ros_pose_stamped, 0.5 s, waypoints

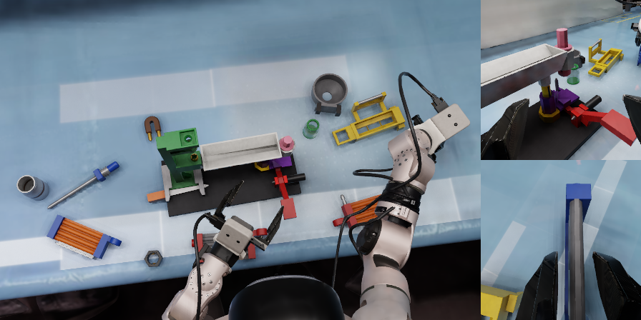R 359 -388 45, 31 -64 -70, -91 -42 -1, 28. L 248 -14 114, 78 -61 -15, -61 -79 0, 80. Camera 86 37 952, 28 -3 -96, -10 -100 0
right_pose: {position: {x: 0.3591, y: -0.3881, z: 0.0455}, orientation: {x: 0.777, y: -0.496, z: 0.329, w: 0.204}}
right_gripper: {position: 0.0276}
left_pose: {position: {x: 0.2480, y: -0.0139, z: 0.1140}, orientation: {x: 0.718, y: -0.247, z: 0.615, w: 0.211}}
left_gripper: {position: 0.0796}

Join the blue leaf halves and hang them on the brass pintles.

right_pose: {position: {x: 0.3601, y: -0.3874, z: 0.0464}, orientation: {x: 0.777, y: -0.498, z: 0.327, w: 0.205}}
right_gripper: {position: 0.0000}
left_pose: {position: {x: 0.2481, y: -0.0142, z: 0.1143}, orientation: {x: 0.718, y: -0.247, z: 0.615, w: 0.211}}
left_gripper: {position: 0.0804}
